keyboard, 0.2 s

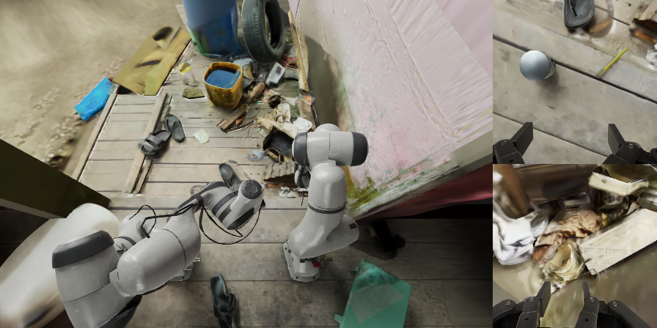R 440 1184 552, 26 94 22, 31 -29 90, 42. L 15 996 253, 0 100 5, 93 -2 36, 88. Camera 1167, 0 89 45, 100 0 0

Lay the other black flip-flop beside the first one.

R> d1 f9 w1 i3 e9 L> a12 f10 w54 q1
